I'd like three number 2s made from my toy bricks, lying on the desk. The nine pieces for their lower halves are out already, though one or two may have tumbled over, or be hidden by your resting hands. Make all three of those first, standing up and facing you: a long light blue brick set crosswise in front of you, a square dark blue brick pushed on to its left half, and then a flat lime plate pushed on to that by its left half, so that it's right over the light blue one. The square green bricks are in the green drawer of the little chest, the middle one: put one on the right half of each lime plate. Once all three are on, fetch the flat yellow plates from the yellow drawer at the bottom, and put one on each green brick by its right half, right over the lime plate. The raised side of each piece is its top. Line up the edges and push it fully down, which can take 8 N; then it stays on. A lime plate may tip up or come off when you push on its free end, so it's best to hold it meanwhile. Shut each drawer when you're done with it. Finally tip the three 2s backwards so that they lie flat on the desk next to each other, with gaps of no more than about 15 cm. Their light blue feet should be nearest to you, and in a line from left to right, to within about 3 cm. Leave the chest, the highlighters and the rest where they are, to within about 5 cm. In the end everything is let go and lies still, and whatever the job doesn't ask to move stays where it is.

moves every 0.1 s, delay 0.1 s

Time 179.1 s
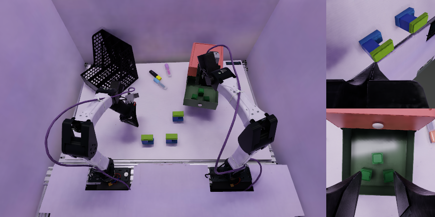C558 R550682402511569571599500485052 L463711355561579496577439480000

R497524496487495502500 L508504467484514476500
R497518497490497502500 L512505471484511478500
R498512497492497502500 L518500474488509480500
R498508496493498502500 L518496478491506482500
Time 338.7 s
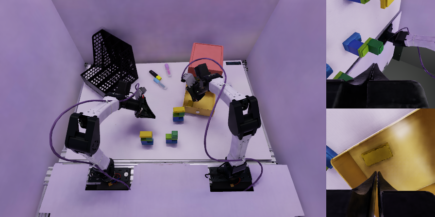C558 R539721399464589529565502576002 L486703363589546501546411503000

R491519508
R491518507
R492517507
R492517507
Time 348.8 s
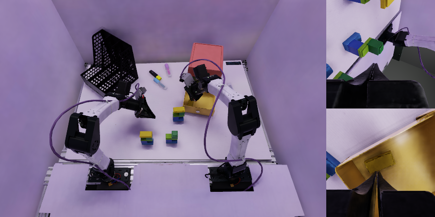C558 R535721401460586532564502577001 L486703363589546501546411503000

R502533505498502496500
R503527504498501496500
R504521504498501496500
R507524498495502495500
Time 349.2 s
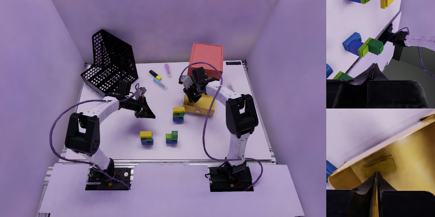C558 R535726401460586532564501576001 L486703363589546501546411503000

R510530492492502493500
R512535487489502492500
R515540482487502491500
R513534483488502492500
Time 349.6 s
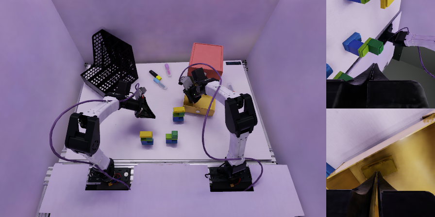C558 R535729401461587530565502576001 L486703363589546501546411503000

R512527486491501493500
R519525486491503491500
R527527484489504488500
R530527483489504488500
R529527481489503489500
R532527480489503489500
R535527479489503489500
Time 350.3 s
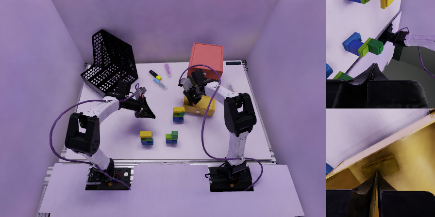C558 R536731400462588528565503576001 L486703363589546501546411503000

R537525479489503489500
R536523480490502489500
R535521481490501489500
R534521480490501489500
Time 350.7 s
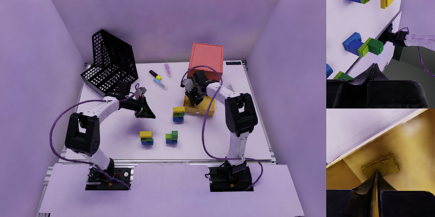C558 R539732399464589528566504575001 L486703363589546501546411503000

R531522481490501489500
R529521481491501490500
R516510493496499495500
R504498504502498500500
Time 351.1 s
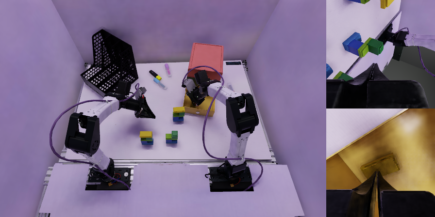C558 R541732399464589528566503575001 L486703363589546501546411503000

R501491506503498500500
R501486508503498501500
R502490506
R502492506
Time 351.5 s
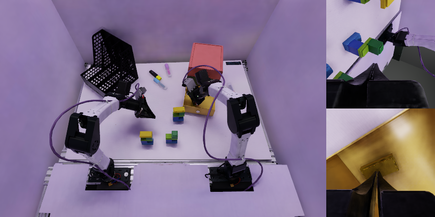C558 R540730399463588529566502575001 L486703363589546501546411503000

R503493506
R503493506
R504493506
R504493506
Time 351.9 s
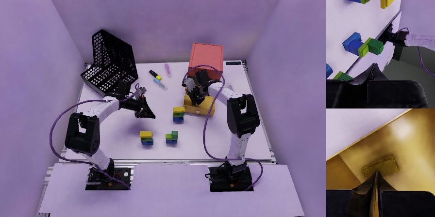C558 R540730399463588529566503575001 L486703363589546501546411503000

R504494506
R504497504
R503501500
R501503499
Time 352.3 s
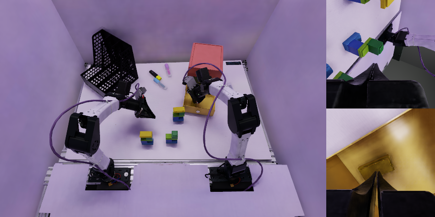C558 R541728401463588530565501576001 L486703363589546501546411503000

R500503499
R499503499
R499502500
R499502500
R499502500
R499502500
R499502500
R499502500
R499502500
R499502500
R499502500
R499502500
R500502500
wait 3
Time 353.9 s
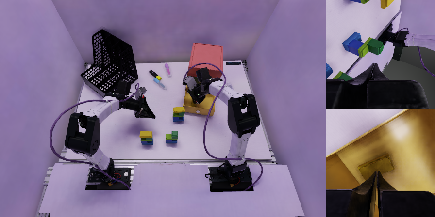C558 R541728401463588530565502576001 L486703363589546501546411503000

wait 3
L505504490499505498500
L511509480499510497500
R501491499 L516514467499516494500
R503482498 L520518457499521492500
R503481497 L515512465500517492500
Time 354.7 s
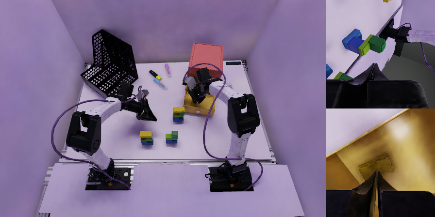C558 R541728401463588530565502576001 L488706359589545493545411501000

R505472495 L516510470501517491500
R507465492 L517510472502517491500
R509454491 L522513475502516491500
R511445491 L524516477501515492500
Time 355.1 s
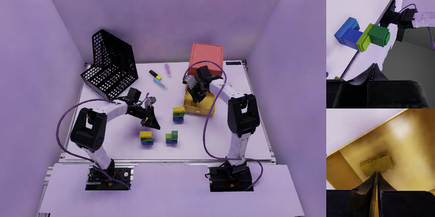C558 R541725400463589528565503576001 L493711350589540478540409496000

R511445491502505500500 L521513485501510493500
R511451489501508500500 L518509492502505494500
R509465486498516499500 L512503496502502495500
R508476484496523498500 L507498498501501495500
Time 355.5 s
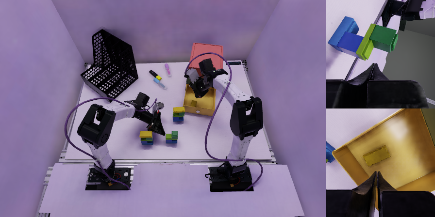C558 R542712400463588531567502574001 L499716345587538470537407492000

R505484484496528497500 L505496500500501496500
R503487485497531497500 L503496499500501497500
R500488485498532498500 L502496497499501497500
R501490485498533498500 L502496497498501498500
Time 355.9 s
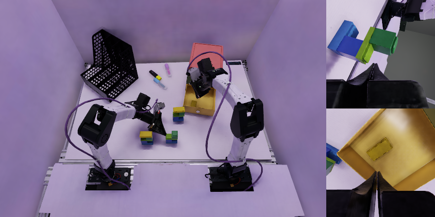C558 R542710397472590534582504558001 L500717345588537470535407490000

R503494484497534498540 L501497497
R505498483496535497540 L501497497
R505500482495535497540 L501498498
R506501482495535496513
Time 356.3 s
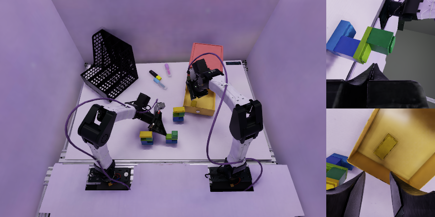C558 R539709395482591537594505533041 L500716345589535469534406491000

R506501483496535496509
R506502485496535496500
R506503487496534496500
R506504489496533495500
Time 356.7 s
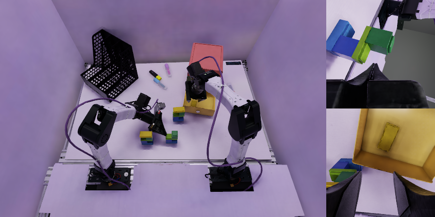C558 R537710391493593536600505505052 L500716344589534469533406491000

R507503493497527495500
R508506495498521495500
R510507497498517495500
R511507499499514495500
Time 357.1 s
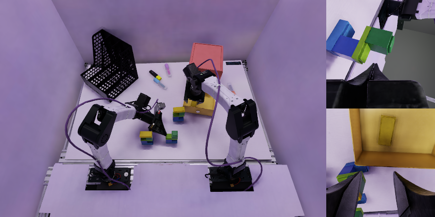C558 R536711389502594534598504482052 L500716344589534469533406491000

R511507499499511495500
R510504499499508495500
R510501499500506495500
R509500498500504495500
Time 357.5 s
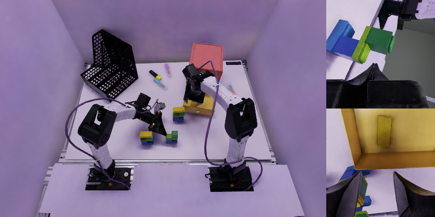C558 R536713390505594533597504475052 L500716344589534469533406491000

R509500498500503495500
R510499498500503495500
R508499498500502496500
R506499499500502497500
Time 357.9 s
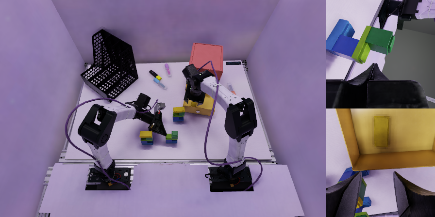C558 R538713389507594532596502472052 L500716344588535469534406492000

R503499499
hold
hold
hold
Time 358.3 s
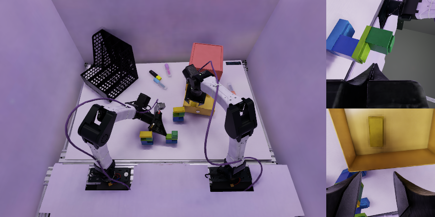C558 R539713389510594532596499471052 L500716344588535469534406492000

hold
R501505504501499500494 L501504501
R503511508502499500494 L503508502
R503517510503499500495 L503508502
R503523511503499499500 L502506502
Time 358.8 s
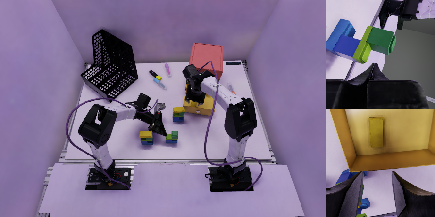C558 R539713390510594533596500471047 L500717344588535468534406492000

R505529509502498498500 L502503502
R506530510502498498500 L501501502
R507530510502498498500 L501501502
R507529511 L501501502
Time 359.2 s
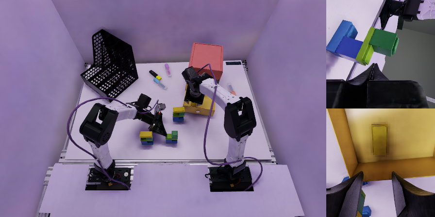C558 R538719392510593536596501471046 L501717344588535468534406492000

R508529512 L501501501
R508529511
R508524507
R508521505
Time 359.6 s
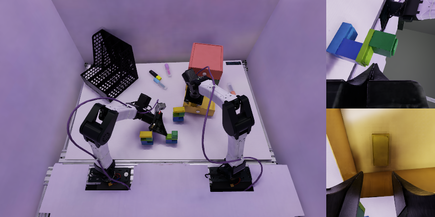C558 R539725395510592537596501471046 L501717345589534469533406491000

R507519504 L499502499
R507516503 L499502499
R507519502 L499502499
R508519501498498498500 L499502499
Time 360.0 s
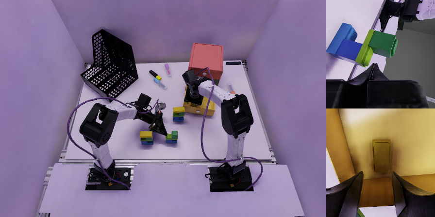C558 R539727397510592538596502471046 L501717345589534469533406491000

R508519501498498498500 L499502499
R508520500498498498500 L499502499
R508520500 L499502499
R508518500 L499501499
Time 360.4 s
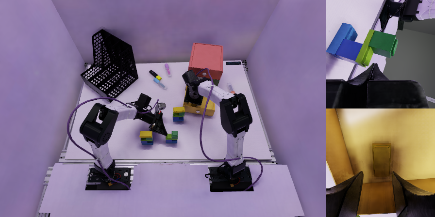C558 R539729398510592538596501471046 L501717345589534469533406491000

R508516500
R508513499
R507512498
R507512497
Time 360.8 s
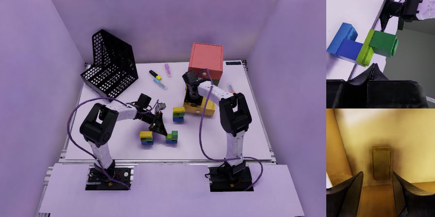C558 R540730399510592538596501471046 L501717345589534469533406491000

R507512497
R506511497
R504507498
R501502500
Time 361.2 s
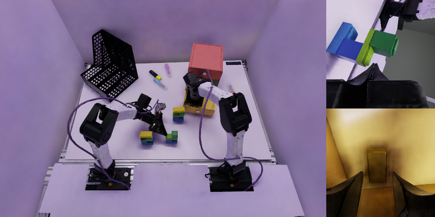C558 R541733398511592537596499472046 L501718345589534469534406492000

hold
R498498500
hold
hold
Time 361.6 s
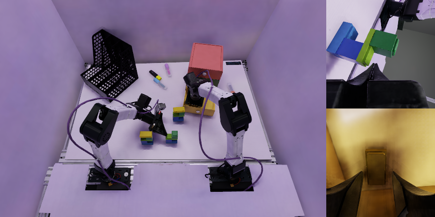C558 R542734398511592537596499473046 L501718345588535469534406492000

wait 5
R499499500500500501470
R499499500500500501470
R499499499500500501478
R499499499500500501488
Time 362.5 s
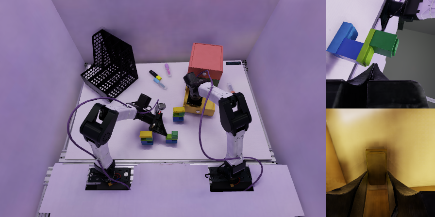C558 R542734398511592537596499473030 L501718345588535469534406491000

R499499499500500501488
R499499500500500501488
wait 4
R499494500501500500490
R500490500502500500490
R500484500504500499490
R500478500505500499490
R500472500507500498490
R502468500507501498490
R503467501508501497490
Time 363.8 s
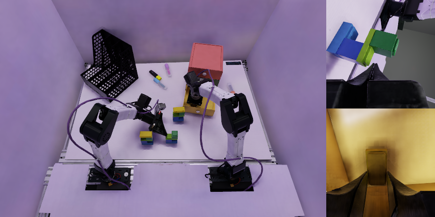C558 R541730398510591539596501473030 L501718345588535469534406491000

R503468501508501496490
R503467502509501495490
R504465503510502495490
R504463504510502495490
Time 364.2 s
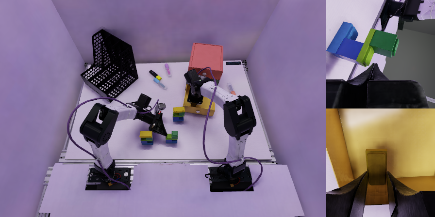C558 R541724397510590543596502474030 L501718345588535469534406491000

R504461505511502495490
R501457504509497495490
R498453503508493496490
R494452498506485496490
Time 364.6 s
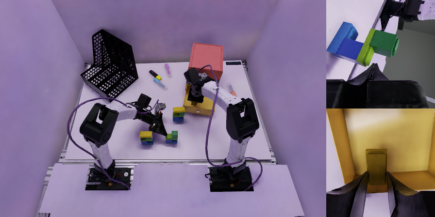C558 R541718397512588547597501475030 L501718345588535469534406491000

R491456492505479496490
R488462484503474496490
R484466481502471497490
R482472479501470497490
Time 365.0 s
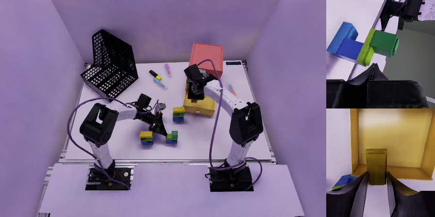C558 R539708394505586551600500491030 L501718345588535469534406491000

R482477477501470497490
R481483475500469496490
R481487472500469496490
R482492470499469496490
